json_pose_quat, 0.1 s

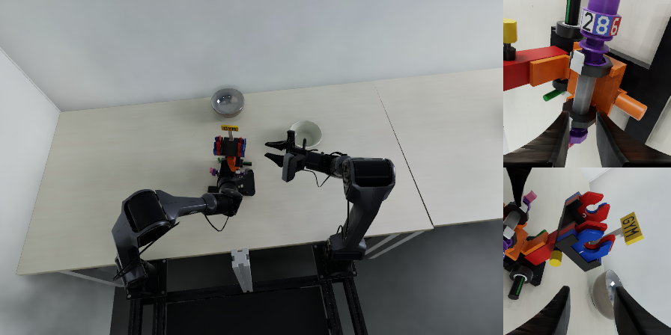R 349 -127 172, 49 84 -24, 56 -9 82, 33. L 302 30 88, 70 8 -71, -72 -1 -70, 21. Camera -156 -33 998, 47 -3 -88, -9 -100 -1
{"right": {"position": [0.349, -0.127, 0.172], "rotation": [0.009, -0.411, -0.673, -0.615], "gripper": 0.033}, "left": {"position": [0.302, 0.030, 0.088], "rotation": [0.292, -0.668, 0.641, -0.240], "gripper": 0.021}}

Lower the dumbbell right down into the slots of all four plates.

{"right": {"gripper": 0.034}, "left": {"position": [0.304, 0.019, 0.083], "rotation": [0.304, -0.627, 0.675, -0.244]}}
